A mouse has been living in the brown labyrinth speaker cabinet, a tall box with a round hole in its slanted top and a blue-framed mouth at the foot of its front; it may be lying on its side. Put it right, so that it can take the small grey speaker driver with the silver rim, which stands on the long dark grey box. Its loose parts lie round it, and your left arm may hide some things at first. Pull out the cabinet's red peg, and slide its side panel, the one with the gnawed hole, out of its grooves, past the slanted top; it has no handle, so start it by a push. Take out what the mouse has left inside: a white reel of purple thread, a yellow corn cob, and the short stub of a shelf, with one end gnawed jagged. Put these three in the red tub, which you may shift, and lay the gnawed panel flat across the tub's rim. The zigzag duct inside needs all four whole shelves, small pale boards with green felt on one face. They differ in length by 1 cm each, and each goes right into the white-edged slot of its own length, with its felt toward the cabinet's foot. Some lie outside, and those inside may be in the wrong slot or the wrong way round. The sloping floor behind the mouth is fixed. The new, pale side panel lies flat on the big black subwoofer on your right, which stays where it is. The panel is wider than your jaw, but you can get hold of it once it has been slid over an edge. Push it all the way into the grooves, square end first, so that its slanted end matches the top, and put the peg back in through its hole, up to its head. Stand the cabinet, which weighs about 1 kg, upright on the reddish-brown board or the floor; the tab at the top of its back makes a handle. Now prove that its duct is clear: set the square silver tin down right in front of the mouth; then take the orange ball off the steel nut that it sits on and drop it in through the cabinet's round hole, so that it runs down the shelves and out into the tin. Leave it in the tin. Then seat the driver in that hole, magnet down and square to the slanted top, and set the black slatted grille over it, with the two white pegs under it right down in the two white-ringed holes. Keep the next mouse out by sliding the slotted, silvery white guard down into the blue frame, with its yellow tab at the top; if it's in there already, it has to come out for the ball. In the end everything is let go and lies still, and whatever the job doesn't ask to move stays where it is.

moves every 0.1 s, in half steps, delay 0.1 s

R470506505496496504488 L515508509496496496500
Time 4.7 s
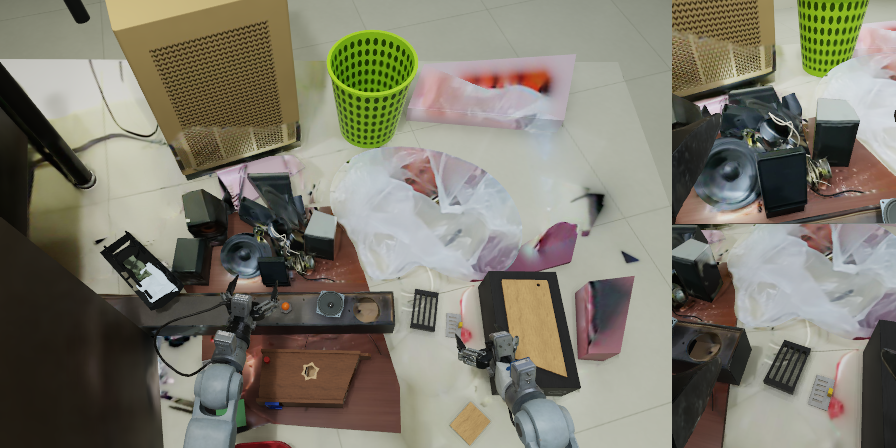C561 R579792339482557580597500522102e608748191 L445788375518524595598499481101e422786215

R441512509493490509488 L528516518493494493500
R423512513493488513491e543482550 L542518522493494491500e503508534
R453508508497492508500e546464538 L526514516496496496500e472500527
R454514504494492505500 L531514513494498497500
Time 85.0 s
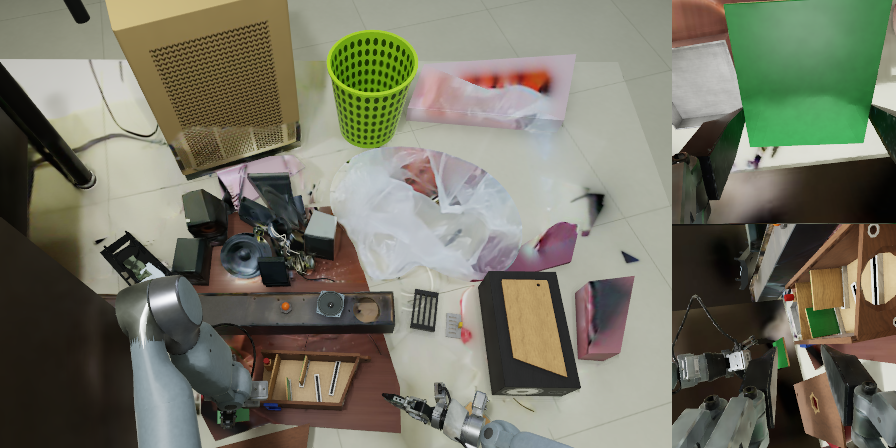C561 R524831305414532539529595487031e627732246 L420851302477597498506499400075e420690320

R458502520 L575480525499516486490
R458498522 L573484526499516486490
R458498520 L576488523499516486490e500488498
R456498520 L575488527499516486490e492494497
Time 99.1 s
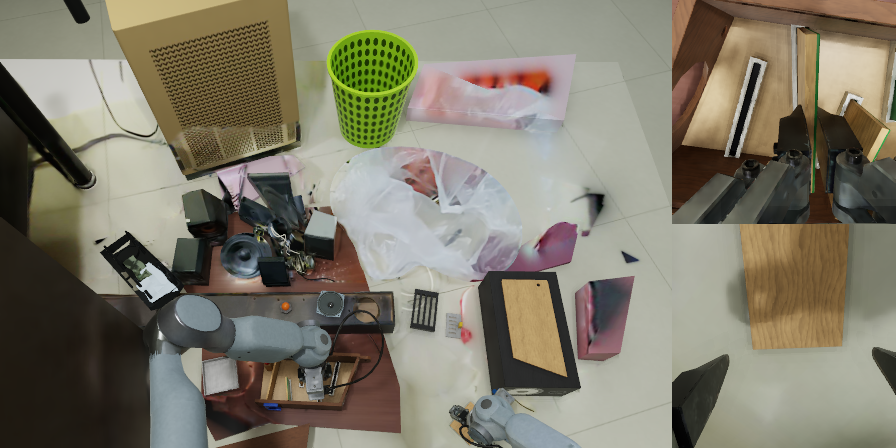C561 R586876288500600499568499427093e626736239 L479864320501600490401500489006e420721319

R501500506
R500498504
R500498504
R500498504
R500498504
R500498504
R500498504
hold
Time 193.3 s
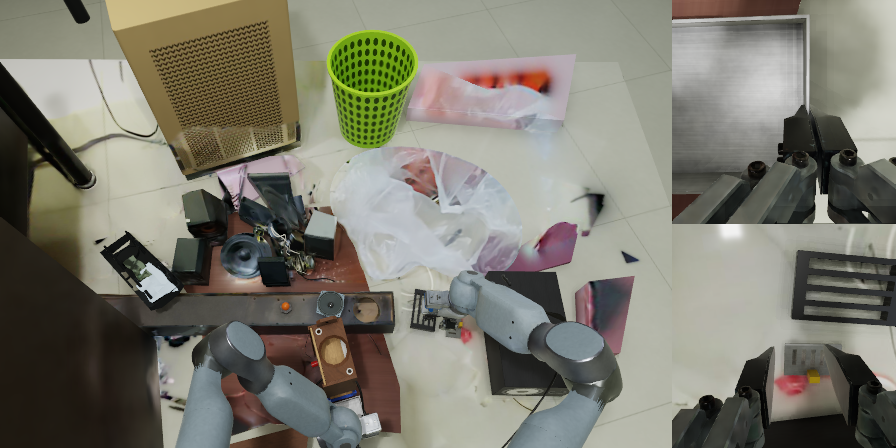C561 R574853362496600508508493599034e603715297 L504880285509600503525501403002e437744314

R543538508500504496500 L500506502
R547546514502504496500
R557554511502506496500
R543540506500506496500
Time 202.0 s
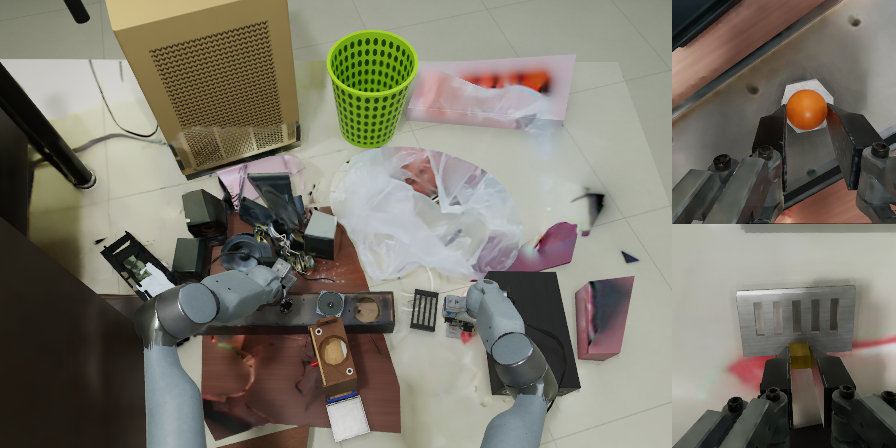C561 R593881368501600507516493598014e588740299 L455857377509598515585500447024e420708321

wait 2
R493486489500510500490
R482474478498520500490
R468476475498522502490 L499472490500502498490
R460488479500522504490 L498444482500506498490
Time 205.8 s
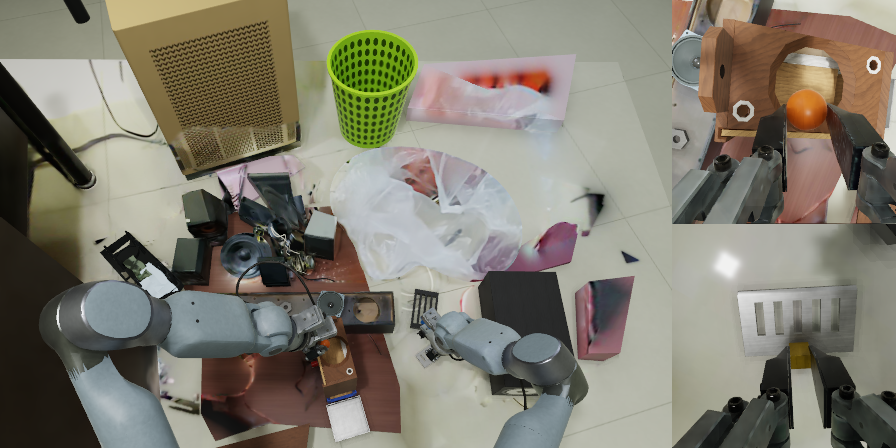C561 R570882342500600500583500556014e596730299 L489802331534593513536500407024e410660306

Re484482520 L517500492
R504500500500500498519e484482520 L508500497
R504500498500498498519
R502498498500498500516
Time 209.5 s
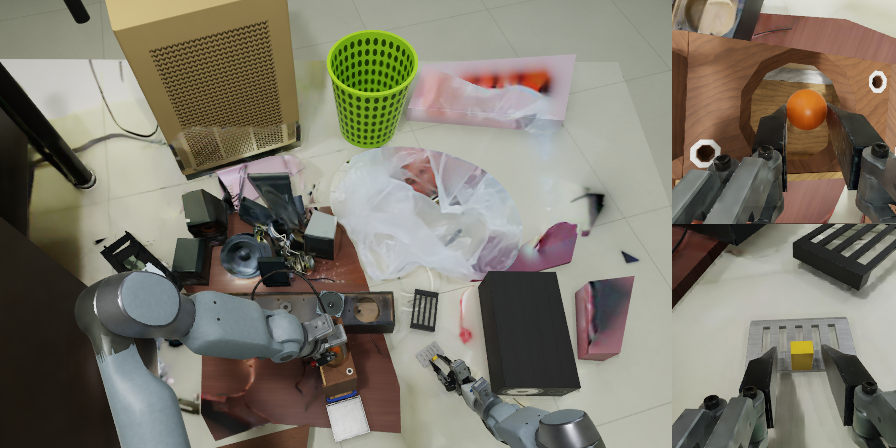C561 R569882343455556569584500555024e609752267 L494815330536593512534499406025e416669313

R504500498500500500482 L496502502502500502512
R500502496500498500493 L496502502
R502502498500500500493 L496502498
R500500498500500500493 L496502496e492504499
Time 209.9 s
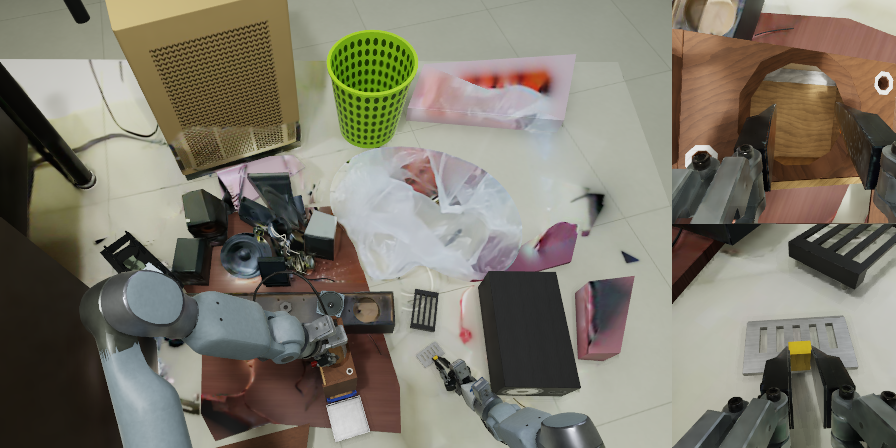C561 R570882343455556570584500555014e609753266 L494815331535593513534500406037e417670314

L496502496
hold
hold
L486474495
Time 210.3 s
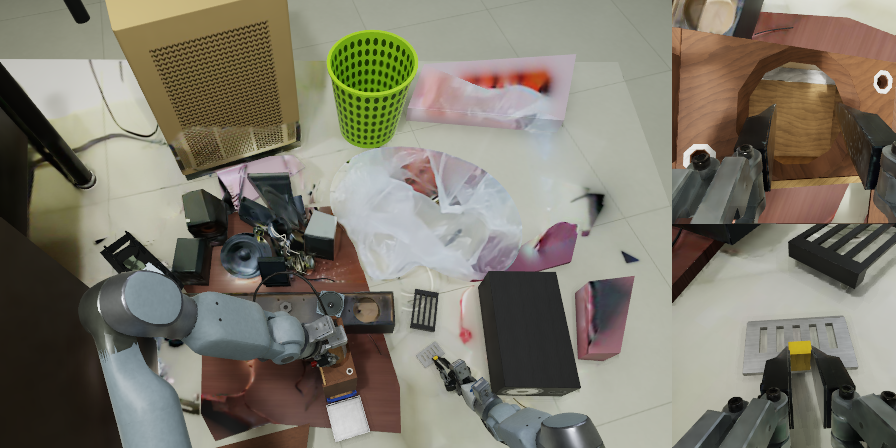C561 R569882343455556570584500555014e609753266 L494815331535593513534500406037e415669312

L475446492
L471432495
R498472496500498498490e528478477 L457446508500506500540
R497444494500496496490e549454466 L444462521500510500540
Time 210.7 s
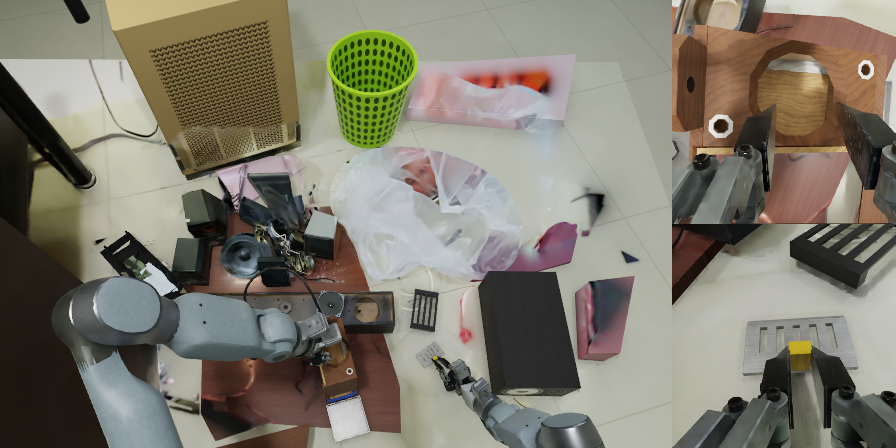C561 R569881341454557568583499556014e611751264 L489804329536593512531500405047e409662307

R496428498 L435472534500508502540
R482446496506490495490 L435476542500510502535
R477464494507482487490 L436478548500512502523
R485478489507480485490 L436482552502512502513
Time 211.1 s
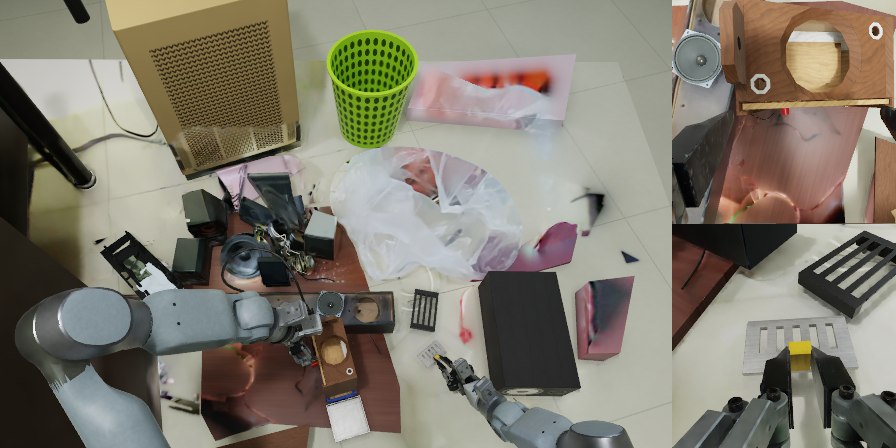C561 R568871340453558567579493561014e618743260 L477799335536593507522499403098e404658302

R489478489507480485490e517480482 L451496563502514502500
R487482485507480483490e516482480 L464510571502514502500
R489480487507484485490 L473516575502514502500
R483482485505482486490 L490526569500512502500
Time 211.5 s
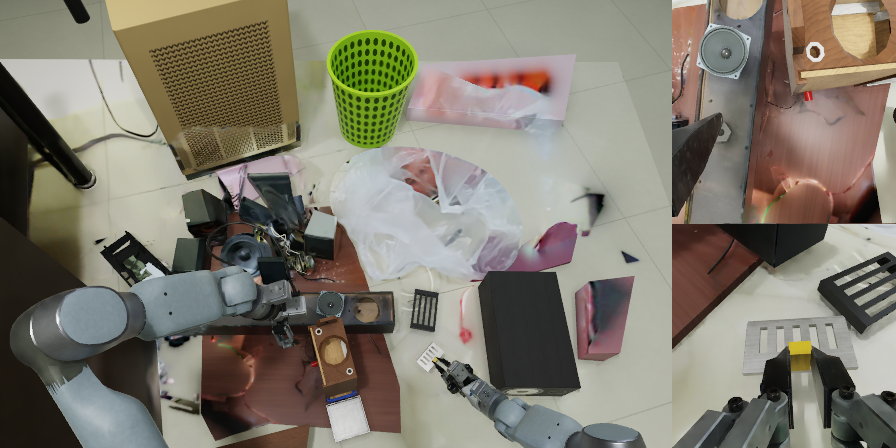C561 R566867337451561563568481571014e621738258 L471799347537593504511500401100e404659303

R485480487505480484490 L504534570500510502500
R485480487507480485490 L516536567502512502500
R487480487507482485490 L520540563502512502500
R487482485507482483490 L521546558500512502500
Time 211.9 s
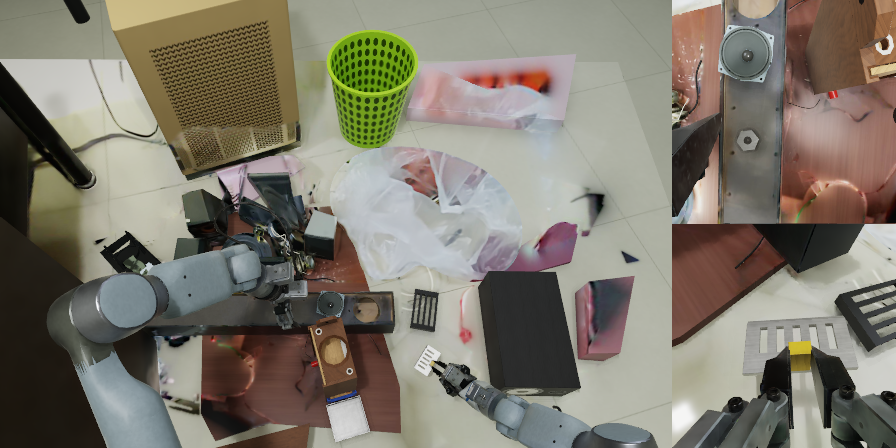C561 R563864334450564558554470579014e623734258 L473806359536593501503500400100e411667311

R485478487507480483490 L523548554500512500500
R483478485505480486490 L525552550502512500500
R487480487507480485490e511482485 L526558544502512502500
R485482485507480485490e511484485 L527560538500512502500
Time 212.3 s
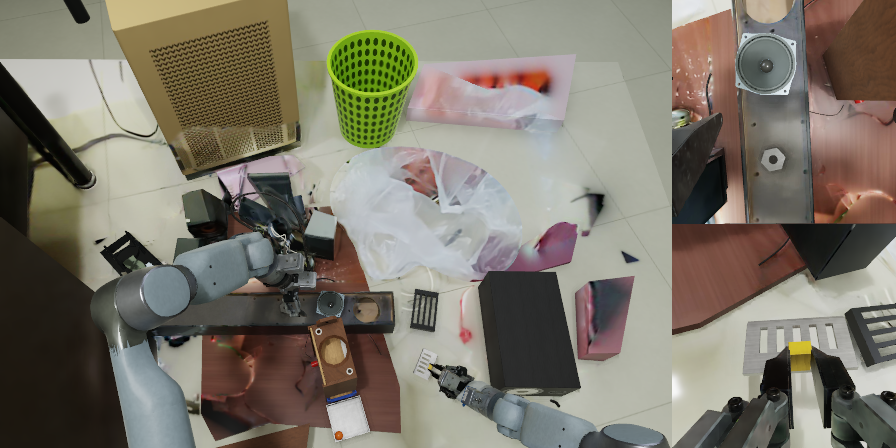C561 R561860331450568554537461584014e625730256 L478817368535594498494500400100e420679318

R485482485505482484490 L529562534500510500500e528576524
R482480483505482484490 L527564530502510500500e524580520
R483478487507480485490 L530564523500510500500
R485482485507480485490 L534564521500512500500
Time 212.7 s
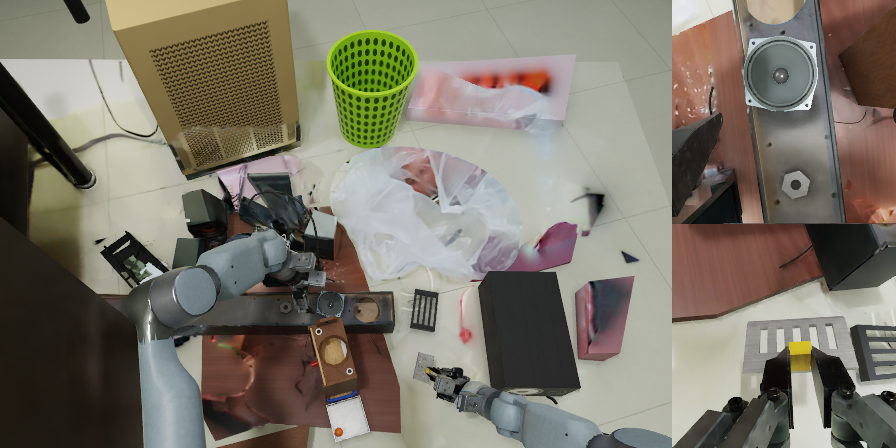C561 R558857327451572550521454586014e627726254 L483829373534594495486499401100e427693322

R487486487507480483490 L532564523502512502500
R485486485507480485490 L528564522502512502500
R487488489508478481490 L517538515500506500500e510560501
R491492491510474477490 L503514510e486532497
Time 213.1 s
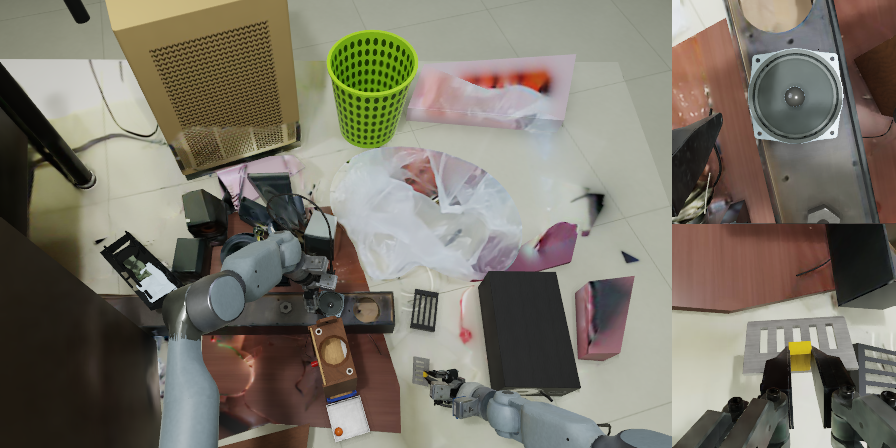C561 R556855324453575546501448585014e628723254 L488841375533594492478499402100e434705324

R487490493512472477490 L501496508
R489492493512472477490 L500496504
R489494491512472477490
R489494491512472477490
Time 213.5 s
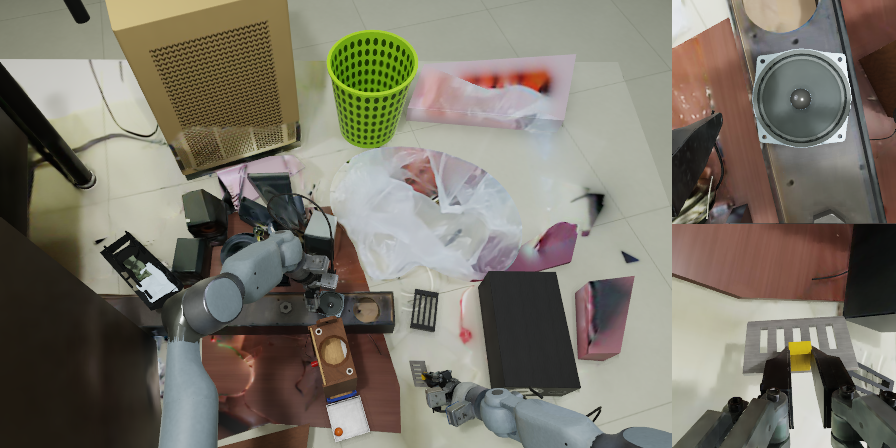C561 R554854323458579544474443578014e628722254 L489840376534594493479500402100e432708323

R487494491512472477490e502500496 Le482512498
R487492491512472477490e500502498 Le480514496
R487494491512474477490 L504500500
R487494491512472477490
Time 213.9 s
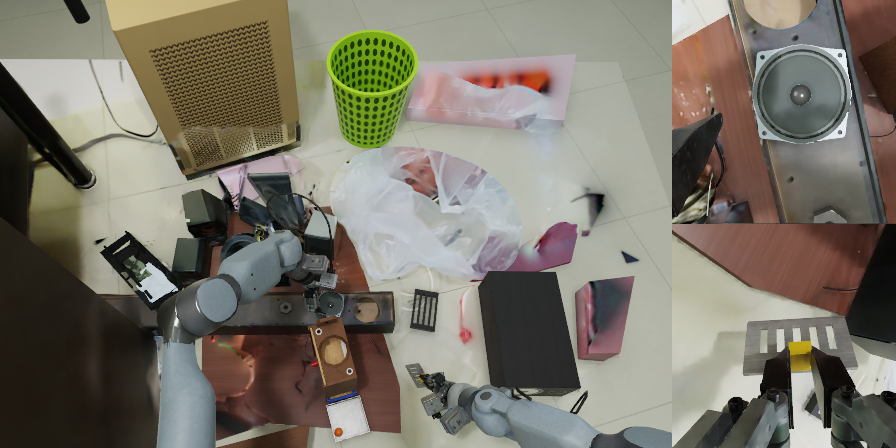C561 R553853321464582544449443565014e628721255 L489840376534594493479500402100e430710323

R483494493512472477490
R485494493512472477490
R483494491512470477490 Le486510497
R485496491512472477490 Le484512497
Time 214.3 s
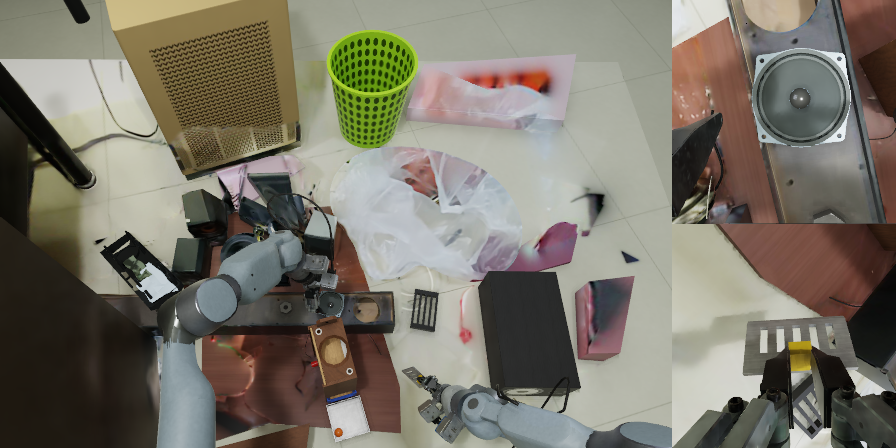C561 R551852320469584544428449547014e627721258 L488841376533594493479500402100e429710323

R481494492512472477490 L504498500
R481494492512472477490 L504498500
R479494492512470477490
R479496492512470477490
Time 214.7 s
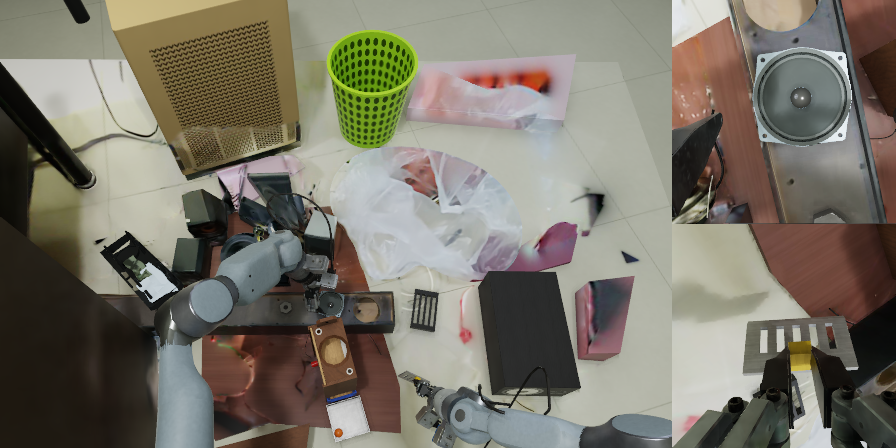C561 R548851318475585546412460526014e626722261 L489840376534594493479500402100e428711322

R479494494512472477490e489512517
R479494494512472477490e489514517 Le488512497
R477496490510472477490 Le486514497
R477498488510470477490 L504500500
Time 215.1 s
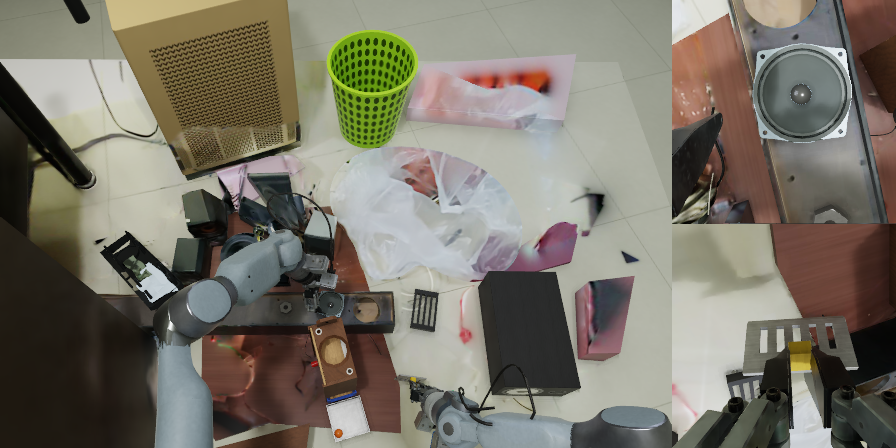C561 R545850318480585549403475504014e624723266 L488840377533594493479500402100e427712322

R479496492510472477490
R483496493510476479490
R486496495507482485490
R487498493507482485490
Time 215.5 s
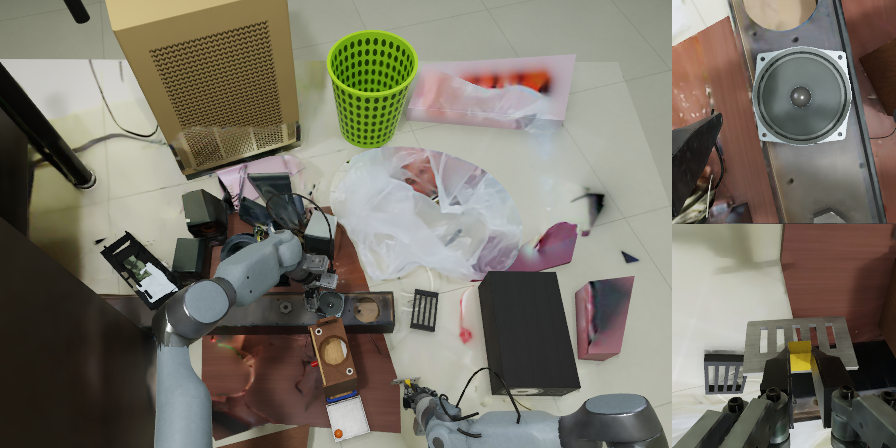C561 R542849316484584552402490486014e621725271 L488840376534594493479500402100e426713322

R486496497509478483490
R486498495507482485490 Le490510497
R494500499503492494490 Le490510497
Re502506496
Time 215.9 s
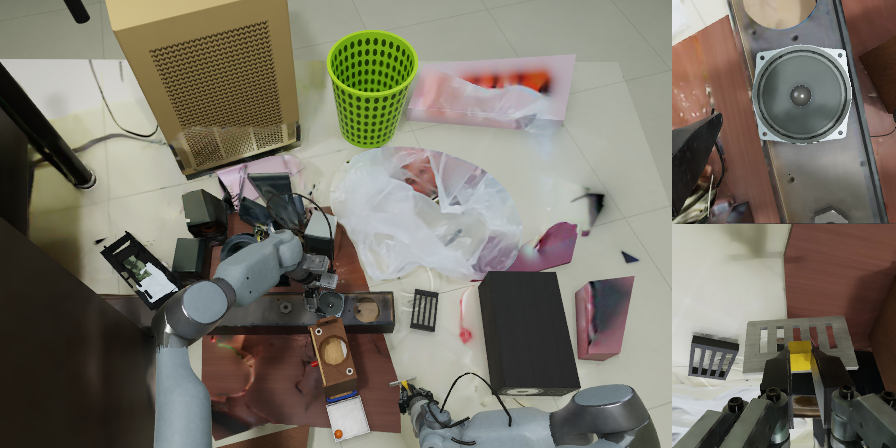C561 R540849316485583554403499475014e619726274 L488840376534594493479500402100e425714322

hold
hold
hold
hold
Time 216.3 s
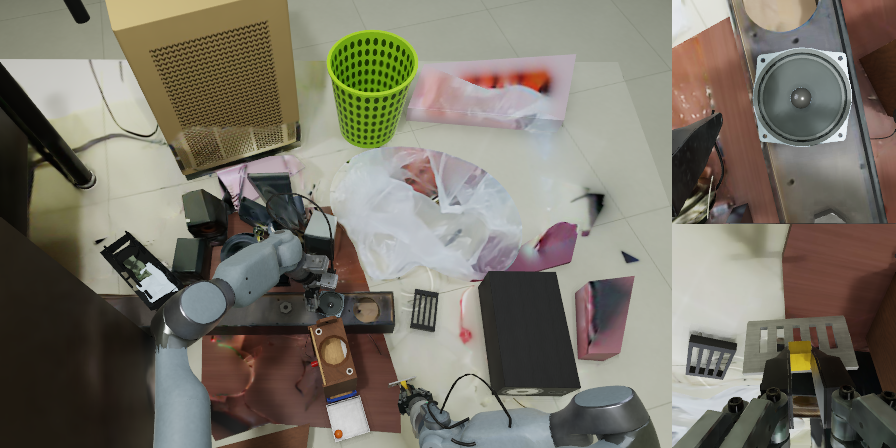C561 R540849316485583554403499475014e617728275 L489840376534594493479500402100e425715322

R471502493 L500518500
R443504489 L500538498
R418506483 L504550496
R447504487 L504534498
R449504487 L506528499
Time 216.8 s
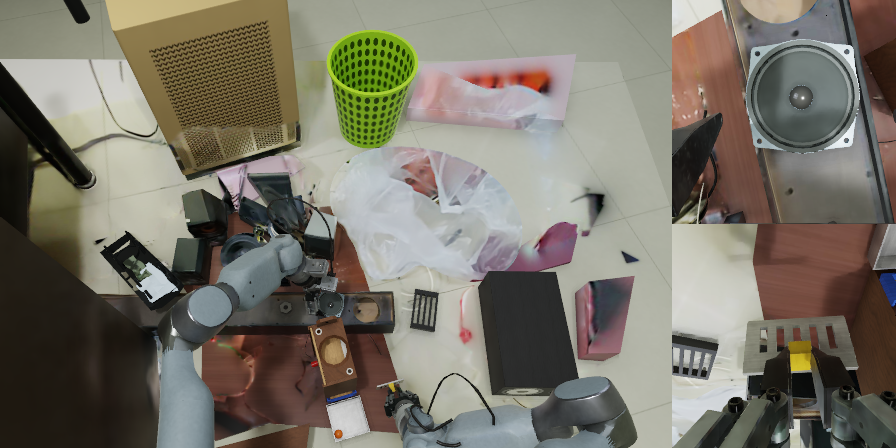C561 R528850314485583554403499474014e611734281 L488848376534594492480499402100e428720321

R441504487 L510528501
R418504483 L516534495
R449504489e469538509 L510524497
R451504488e468540505 L504510500500502500465
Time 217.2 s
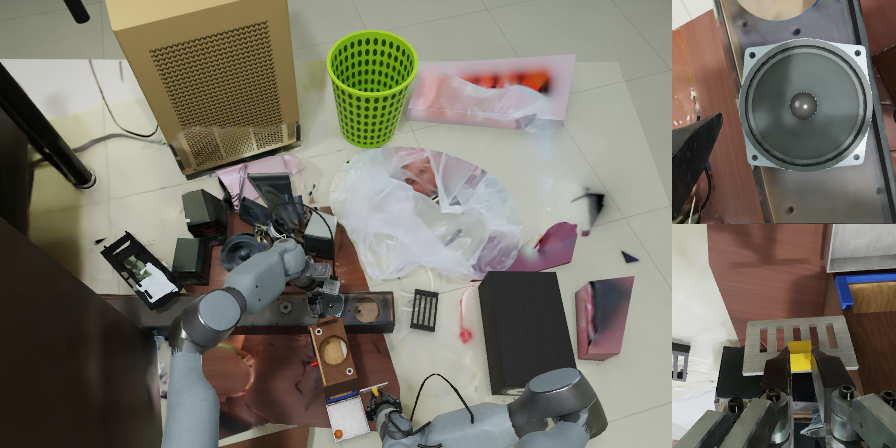C561 R517850311485583554403499474014e603742285 L490853376534594492480499402100e430724321

R443504487 L502502502502502500465e494512497
R420502483 L502500500502502500474e492512497
R449504489 L506500497500500498485
R451506496 L506500497498500500485
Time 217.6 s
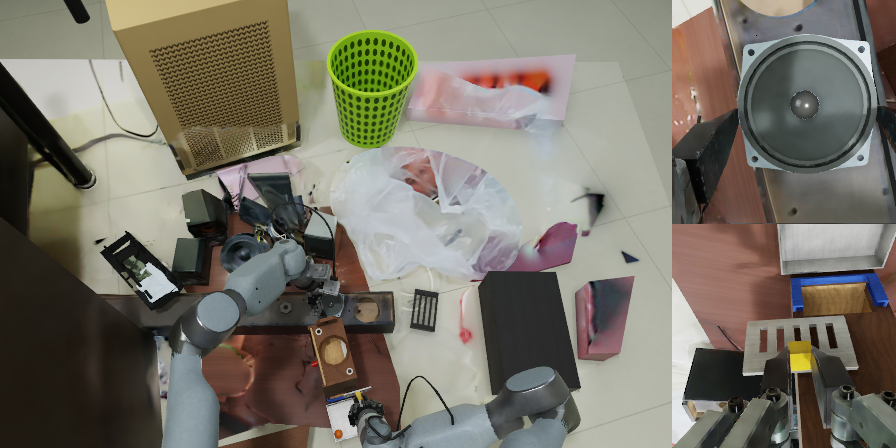C561 R505850309485583554403499474014e595749288 L490853376534594493479500402082e430726320

R442510499 L506500497498500500485
R448506499 L506500497
R480504498 L506500497
R502504500 L506500497
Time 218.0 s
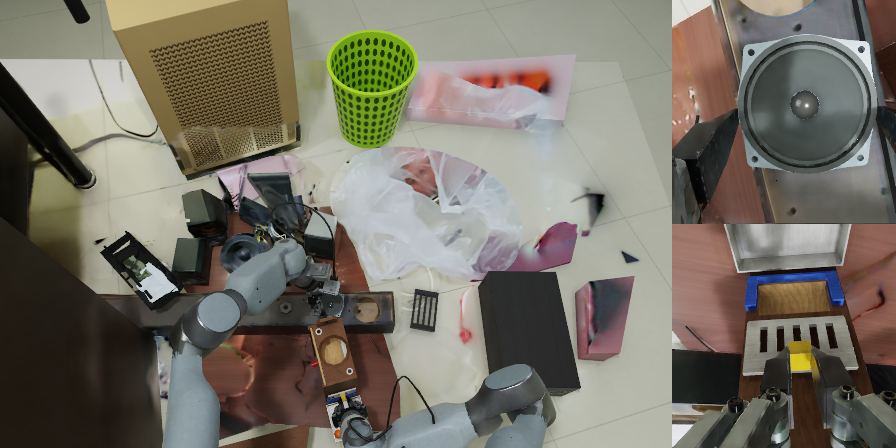C561 R498852309485583554403499475014e589753290 L490853376533594492479500402082e429725320

L508470497502498498490
L510440497502494498490
L510418501502494496490
L512440501e466466499
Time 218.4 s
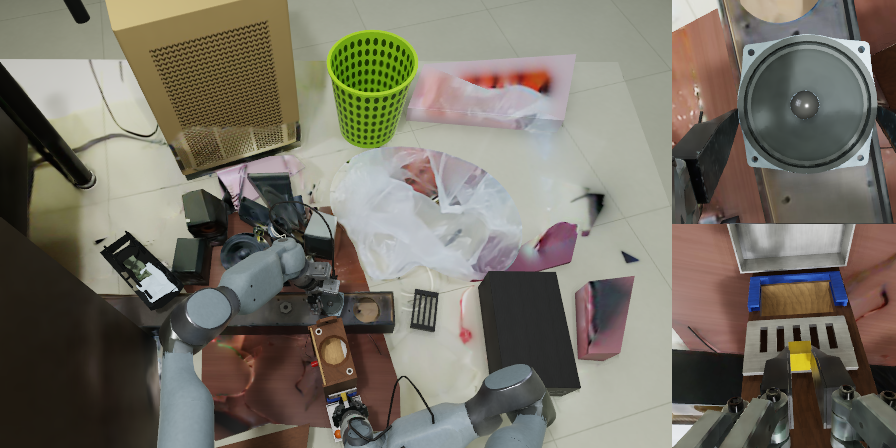C561 R498852309485583554403499475014e588753290 L490844376534594494483500402082e424720320

L514444497502490496490e459470496
L518434494501482494490
L522418496501480492490
L520440496501488494490
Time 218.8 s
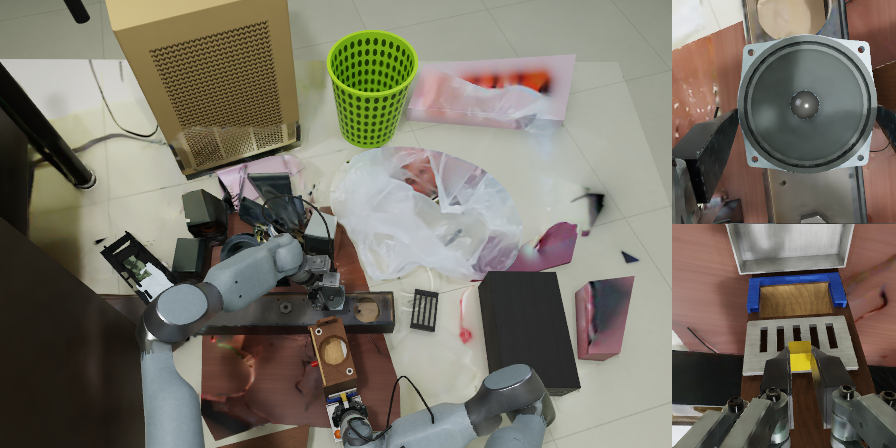C561 R498852309485583554403499475014e588753290 L491833376537593499494502400082e416712320

L519444488502492496490
L521436484504490498490
L525420486506488497490
L523442486504494498490
